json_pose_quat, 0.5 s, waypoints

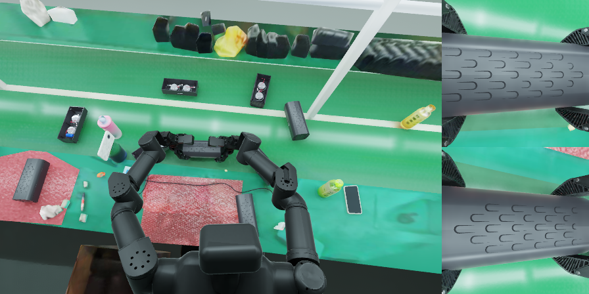R 586 69 50, 13 47 -87, 99 1 15, 93. L 584 215 51, 14 -41 -90, -99 -1 -15, 93. Camera 79 12 1280, 39 2 -92, 5 -100 0
{"right": {"position": [0.586, 0.069, 0.050], "rotation": [0.119, -0.667, -0.702, -0.220], "gripper": 0.093}, "left": {"position": [0.584, 0.215, 0.051], "rotation": [0.093, 0.681, -0.698, 0.201], "gripper": 0.093}}

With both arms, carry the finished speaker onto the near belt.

{"right": {"position": [0.589, 0.069, 0.037], "rotation": [0.116, -0.669, -0.700, -0.222], "gripper": 0.067}, "left": {"position": [0.586, 0.214, 0.038], "rotation": [0.092, 0.679, -0.701, 0.197], "gripper": 0.067}}
